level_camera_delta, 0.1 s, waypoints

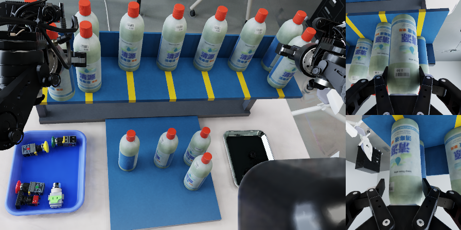R 438 541 616, 21 59 78, -97 0 26, 73. L -160 505 467, -6 68 73, -100 1 -10, 58. Camera 994, 14 82 56, 99 -17 0

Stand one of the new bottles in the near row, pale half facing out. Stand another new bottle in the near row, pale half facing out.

R500499500500500500499 L475500515499485501486
